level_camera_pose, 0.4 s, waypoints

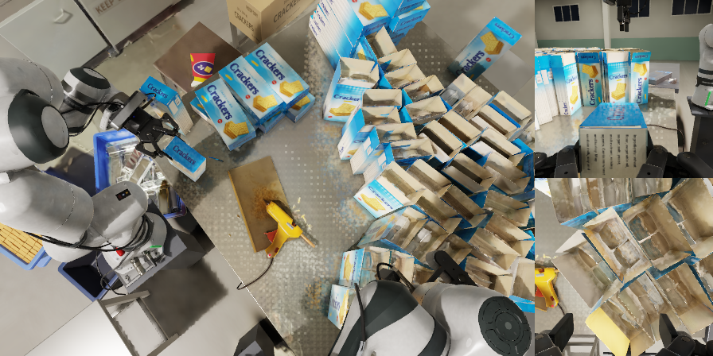R 287 777 -75, 0 100 -1, 63 0 -78, 89. L -269 911 329, 80 18 -57, -58 1 -81, 57. Camera 1173, 0 97 26, 100 0 0
R572694231500600499563500422089 L433728332580518443442501419057

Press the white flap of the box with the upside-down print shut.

L425729341582517445444501417057
